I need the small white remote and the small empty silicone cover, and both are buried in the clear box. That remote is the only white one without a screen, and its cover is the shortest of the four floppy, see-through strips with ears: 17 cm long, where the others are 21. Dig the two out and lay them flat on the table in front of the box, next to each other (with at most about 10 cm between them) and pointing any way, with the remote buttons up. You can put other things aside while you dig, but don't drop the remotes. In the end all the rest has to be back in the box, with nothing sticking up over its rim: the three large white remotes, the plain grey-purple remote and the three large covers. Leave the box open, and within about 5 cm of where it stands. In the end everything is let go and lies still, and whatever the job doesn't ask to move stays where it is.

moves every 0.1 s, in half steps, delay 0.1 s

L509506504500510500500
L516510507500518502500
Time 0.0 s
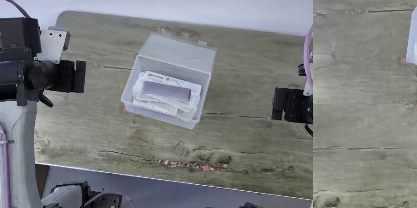C569 R581662311506589546599499488090 L446658330505586551599502487090

L534522516500538502500
L549532523501556504500
L565538530503572504500
L574540534505580503500
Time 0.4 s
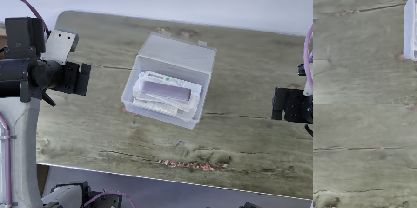C569 R581662311506589546599499488090 L451662332513587547595504468090

L576538534507586503500
L578538534507588503500
L578538532507588503500
L579538529506590501500
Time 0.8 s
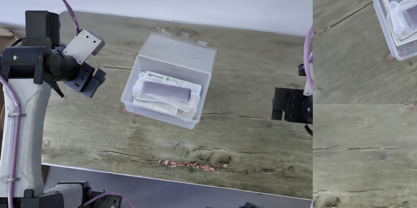C569 R581662311506589546599499488090 L461669337528588538574505433090

L579536527506590501500
L579530527508590500500
L579524527510590498500
L578524523510590498500
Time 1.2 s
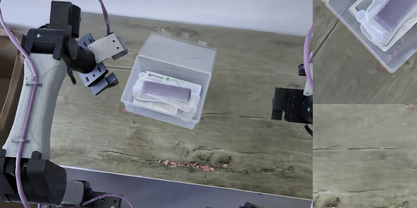C569 R581662311506589546599499488090 L472677342539589524540507409090

L575526518506588497500
L576530512504588497500
L569528507502582498500
L561526500500576498500
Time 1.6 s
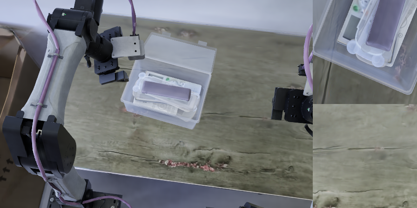C569 R581662311506589546599499488090 L481682348543589511505510401090

L546516493497560496500
L532510488495544497500
L520502480493528495500
L514498477493518495500
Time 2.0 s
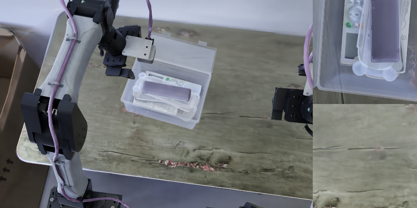C569 R581662311506589546599499488090 L487686351543590501476512404090

L510498480493510493500
L511498482493508493500
L511498482491506494500
L511498482491504494500
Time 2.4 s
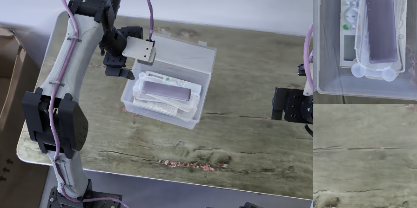C569 R581662311506589546599499488090 L488686350543590499473512404090

L509498486493504495500
L506500491495502497500
L505500495
hold
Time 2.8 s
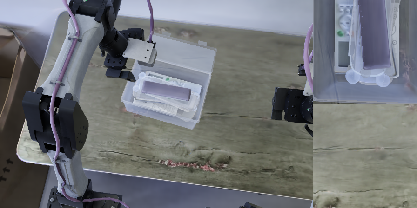C569 R581662311506589546599499488090 L489686348545589496472510404090

hold
hold
hold
hold
L514512499499498504480
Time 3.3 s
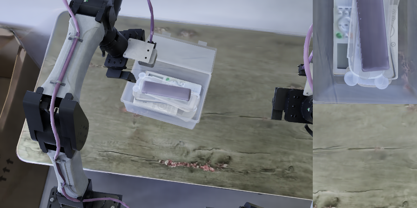C569 R581662311506589546599499488090 L489686348545589496472510405090

L528524497497496507480
L554548494494492513490
L568572491492486522500
L574590492491480528500
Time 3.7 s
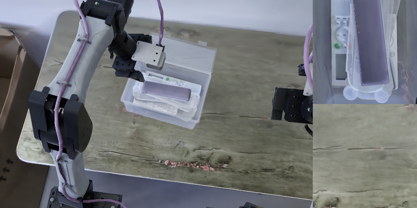C569 R581662311506589546599499488090 L496688346544590493470507405071

L573596496492476532500
L552592504497476525500
L532588508501478518500
L508578511504482511500
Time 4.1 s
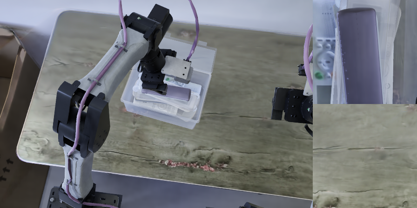C569 R581662311506589546599499488090 L511703341533594489473498404071

L493568518506486509500
L491556516507490505500
L490550512507492505500
L490536510507494505500
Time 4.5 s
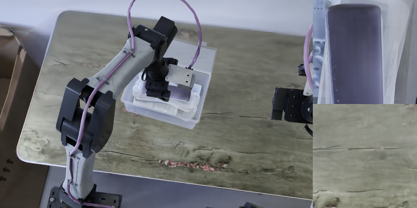C569 R581662311506589546599499488090 L511712340531595489477496403071

L490520512507494505500
L491510514507494503500
L490508510505494503500
L489508506503494506500
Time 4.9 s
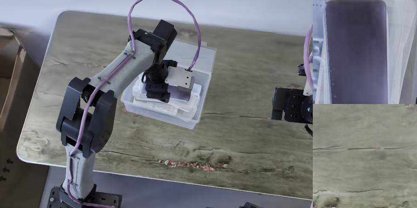C569 R581662311506589546599499488090 L511713341531595491477498403071

L489508504503496506500
L491506504503496504500
L493504503
L495498505
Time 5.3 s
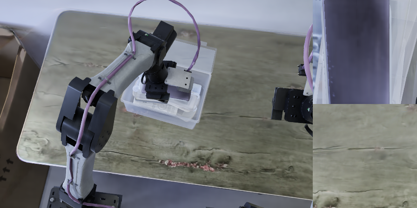C569 R581662311506589546599499488090 L510715341529595492479498402071

L497494505
L499492504
L498494502
L500494502
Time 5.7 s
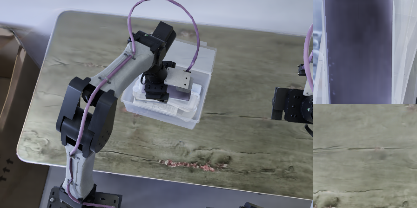C569 R581662311506589546599499488090 L509715342529595492479499402071

L500494502
L500494500
L502494500
L502494500
L502494500
L502496500
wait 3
L500506500
L500512502
L500512502
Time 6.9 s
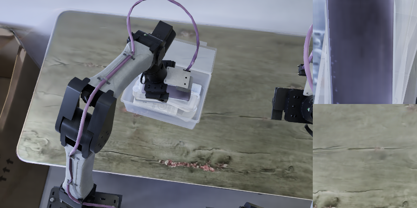C569 R581662311506589546599499488090 L509715342530595493479499402071

L500512500
L498512498
L498512498
L498510498
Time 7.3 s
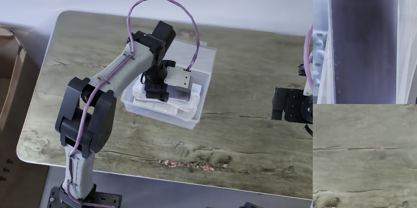C569 R581662311506589546599499488090 L509715342530595493480500402071

L500506500
L500506498
L500506498
L500506498
L500506498
L500506498
L500506498
L500504500
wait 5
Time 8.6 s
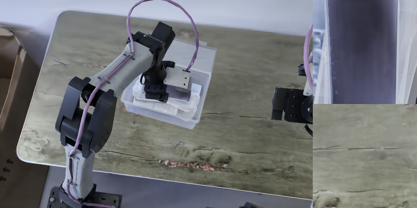C569 R581662311506589546599499488090 L509716342530595493480499402071

hold
hold
hold
L502498500500500500460
L502498500500500500460
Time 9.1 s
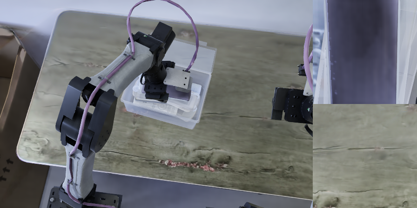C569 R581662311506589546599499488090 L509716343530595493480500402062

L500498498498500500475
L499500496498500500487
L499498496498500500486
L499498496498500500486
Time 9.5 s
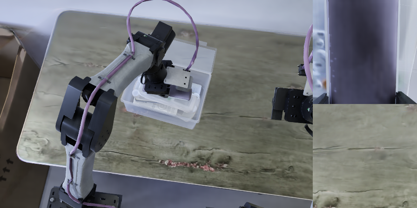C569 R581662311506589546599499488090 L510716343530595494480500402042

hold
hold
R491506504500492500494
R482512510500486500494
R461524518500470500500 L502474502
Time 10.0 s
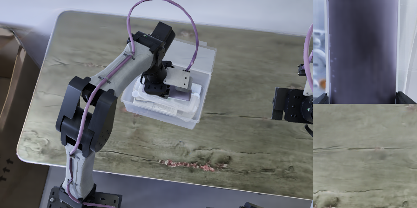C569 R580662312506589546599499489085 L509716342530595493480499402042

R442534526498456500500 L502450502
R427540535500444500500 L489410506
R422542540500438502500 L475384507
R419546542500434502500 L425406513502492500490
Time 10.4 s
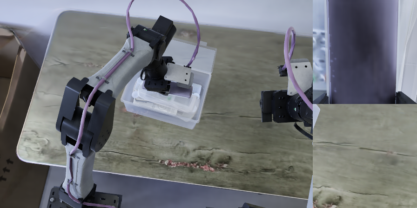C569 R571668315496590544599498513085 L509707344530595493480499402042

R417546543500432502500 L382438513502488500490
R415546543500430502500 L351474511500484502490
R414546541500430502500 L348488514502486502490
R414546539501430504500 L356494514506490499490
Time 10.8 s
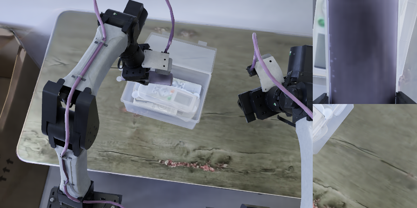C569 R561674321484590540591498540085 L491702348530595494490496401042

R413548535501430504500 L363494517508492498490
R413548533501430504500 L363494519508494498490
R413548533501430504500 L363492521510494498490
R413546533499430504500 L363496521508494498490
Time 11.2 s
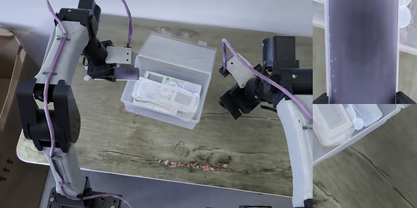C569 R548683327472591529570499571085 L463704352530595497501496400042

R413538535501430506500 L364500525508494498490
R419528534503436507500 L374506525506494499490
R426522527503440507500 L386510520504496499490
R442516515502454508500 L419506514502498500490
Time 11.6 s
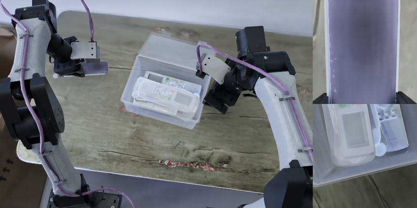C569 R537691333464592518545500589085 L440705356531595502510498401042

R453510509501464506500 L443502509
R469504498499478506500 L474496503
R478498494497486507500 L491496498
R484498493497490507500 L501496496
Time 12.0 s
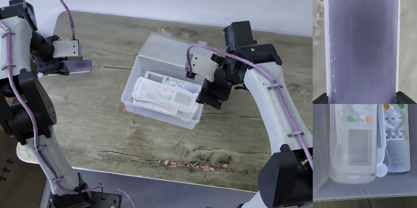C569 R533692335462591515534498594085 L432706358531595502511499401042

R484498493495492507500 L502496498
R486498492495494507500 L502496498
R486500492495494507500 L502496500
R488500492495496505500
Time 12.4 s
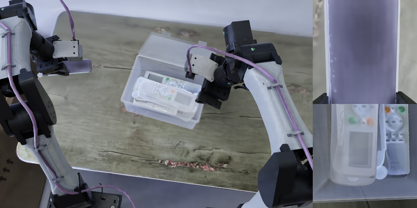C569 R532692335461591515532498595085 L432705357531595502510499401042

R491502494494496503500
R495500495
R497500496
hold
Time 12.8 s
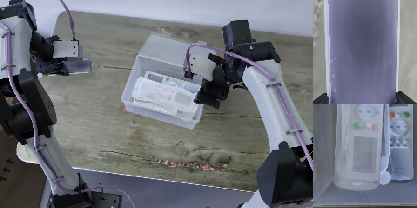C569 R531692334459590512530501595085 L432705357531595502510499400042

hold
hold
hold
R483510507501502496505 L500524500
R465522511499504494505 L500548500
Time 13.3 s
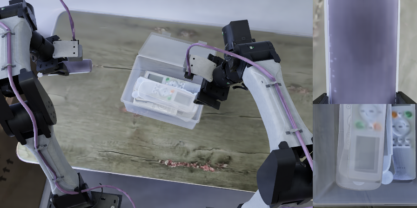C569 R530692334459590512530501595086 L432705357531595502510499400042

R437542522498506488500 L500596500
R423558535497512484500 L498628502
R421566544498516480500 L498634509
R424566548500520478500 L495630517507500503490
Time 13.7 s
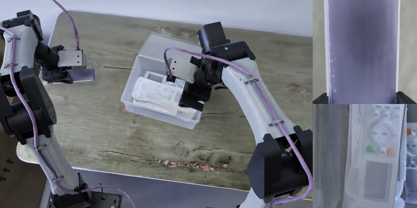C569 R518698334462592507527504596089 L433718355532595499510496401042

R446556545502522481500 L494606520509500504490
R461548542505520485500 L493582518509500504490
R486546531506518491500 L494552513507498503490
R495548527507514493500 L494532509
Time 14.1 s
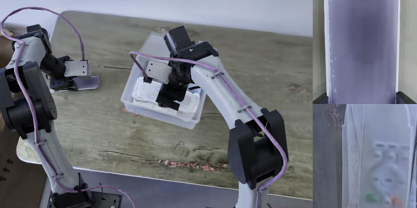C569 R507709338470595506531504595089 L433733357531595502510499400042

R504548520507512495500 L496524503
R508554511503508495500 L500522498
R511554504503508493500 L499522494
R513548504503506495500 L499522494
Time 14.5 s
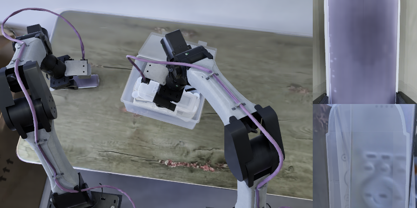C569 R506714340470595508534502594089 L432733358530595504510501400042

R511534504503506495500 L500518492
R509522506503506495500 L500512492
R508514509503506495500 L499504496
R509514506503506495500
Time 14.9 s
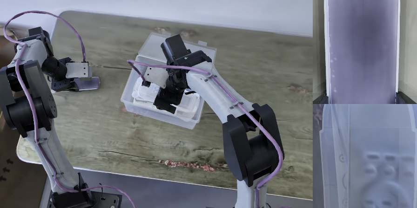C569 R506717340470595509534502594089 L432736357531595502510499400042

R509514504501506496500
R511516504501506496500
R511514502501504496500
R508510500
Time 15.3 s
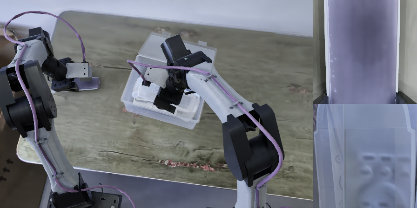C569 R507718340471595510535501594089 L432736357531595502510499400042

R504506501
hold
hold
hold
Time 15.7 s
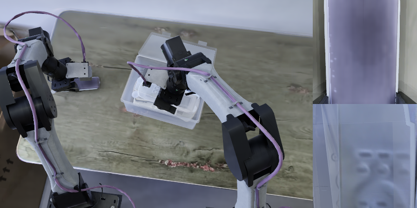C569 R507719340472596511536500593089 L432736357531595502510499401042

hold
R502500500498500500460 L498498500500502500520
R502500500498500500460 L500498500500502500520
R500500500500500500475 L500498500500502500515
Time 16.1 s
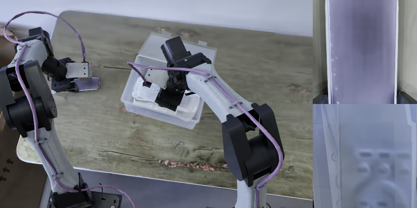C569 R507719340473596511536499593062 L432736357531595502510499401060

R499500496498500500484
R499500496498500500485
R502500498498500500485
hold
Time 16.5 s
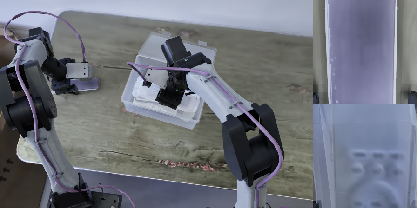C569 R507719340473596511536499593061 L432736357531595502510499401060

hold
L498480502
L498462502
R498474498 L504428501502500502516
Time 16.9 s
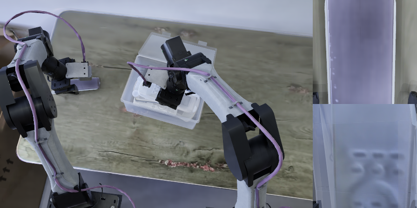C569 R507719340473596511536499593061 L432735357531595501510498401060

R498450498 L510400498502500502516
R498406500 L520372496502500502508
R496370503 L527356495
R525358501 L544360485
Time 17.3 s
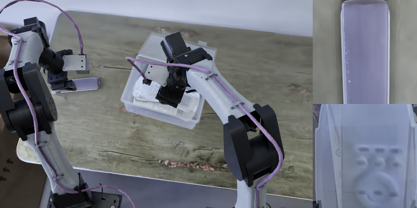C569 R507710341473596510536501593060 L434720359530595503509501400076

R555362491 L556370475
R602412480498496500490 L577390467493504495500
R639446479 L593404465495510493500
R651472481502492500490 L609428462494516491500
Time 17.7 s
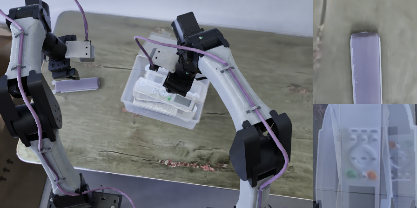C569 R519697342473596509538502592060 L444703357530595502504500400076

R649486481504486501490 L621442462495522487500
R638490485506482501490 L626454465497522484500
R634490488511480502490 L627460471499522484500
R634488488511480502490 L627462473501522484500
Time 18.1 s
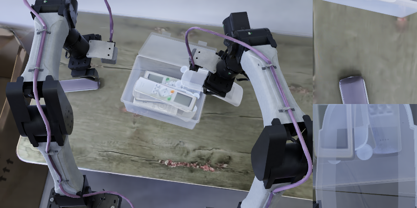C569 R545699341473596506539504592060 L463698352534594492488496401076

R634488488511480502490 L628462475503522483500
R624488488511482502490 L616464479503518483500
R614492490509480502490 L604466482503516485500
R582494494507482503490 L577472487502510487500
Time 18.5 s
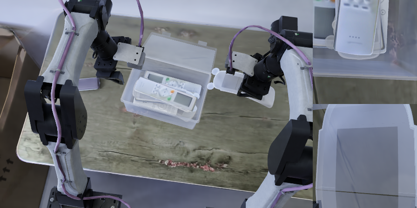C569 R568700339473596508536502593060 L482695348537592488473498404076

R557496499506482501490 L559480488500506488500
R524492497504486501490 L533488493498500490500
R506488499504488501490 L520494496497498493500
R498486500504492501490 L512496500497496494500
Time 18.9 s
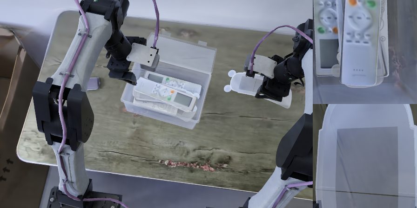C569 R576701339472596508533502595060 L489693347539591487469500405076

R498488500502494502490 L510496500497496494500
R496488501502494502490 L508496500497496494500
R496488501 L508498500497496494500
R498490500 L508498500
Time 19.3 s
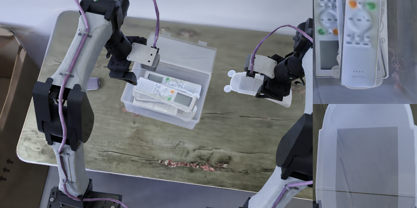C569 R576700339472596508531501595060 L489692347540591487469499405076

R498494498 L506500501
R500496500 L502502502
hold
hold
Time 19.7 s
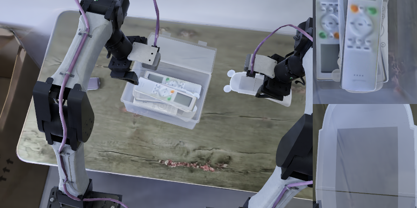C569 R576699339471595508529501596060 L490692347541590486470499404076

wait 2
R500520500 L514514497503502504500
R500544500 L529526494503504506500
R500586500 L551552490504506511500
R500616502 L569570487507510517500
